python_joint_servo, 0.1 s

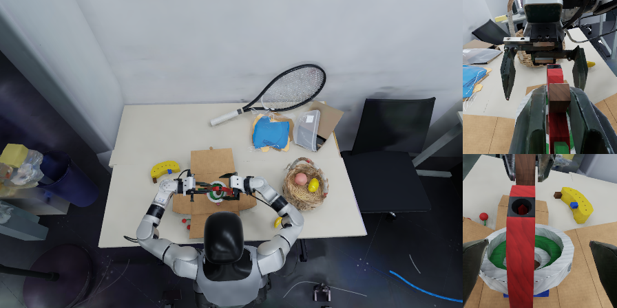R joints -61 -48 38 2 45 13 50, 309 17 162, 10 94 -32, 98 -5 18, 81. L joints -65 69 -50 12 -67 -9 -69, 292 61 202, 0 -99 -16, -98 3 -18, 14. Camera -118 -13 1174, 50 -2 -86, -5 -100 -1
right.servo_j([-1.066, -0.845, 0.666, 0.039, 0.784, 0.235, 0.870])
right.gripper.move(0.081)
left.servo_j([-1.135, 1.209, -0.866, 0.207, -1.166, -0.154, -1.196])
left.gripper.move(0.014)

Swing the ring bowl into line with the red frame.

right.servo_j([-1.051, -0.766, 0.710, 0.157, 0.715, 0.138, 0.885])
left.servo_j([-1.136, 1.208, -0.865, 0.209, -1.164, -0.152, -1.198])
left.gripper.move(0.000)
